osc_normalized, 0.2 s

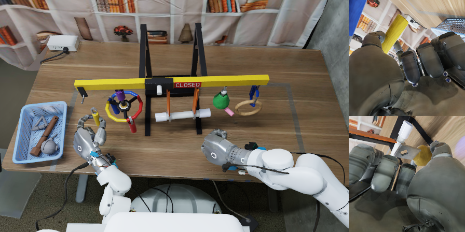R 368 -146 199, 80 -19 -57, -22 -98 2, 34, tips -57 -139 236, -56 -183 235, -27 -142 137, -6 -144 132, 16 -145 128. L 469 299 171, 93 -16 -33, 17 98 2, 19, tips -46 155 224, -46 184 226, -21 153 128, -1 156 123, 20 157 118. Camera 0 -1 1015, 50 1 -87, 2 -100 0

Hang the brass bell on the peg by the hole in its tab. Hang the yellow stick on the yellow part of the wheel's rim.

[0.000, 0.000, 0.000, 0.000, 0.000, 0.000, 0.69, 0.000, 0.000, 0.000, 0.000, 0.000, 0.000, 0.000, 0.000, 0.000, 0.000, 0.000, 0.000, 0.000, 0.000, 0.000, 0.021, -0.018, 0.017, -0.008, -0.008, 0.011, 0.99, 0.000, 0.000, 0.000, 0.000, 0.000, 0.000, 0.000, 0.000, 0.000, 0.000, 0.000, 0.000, 0.000, 0.000, 0.000]
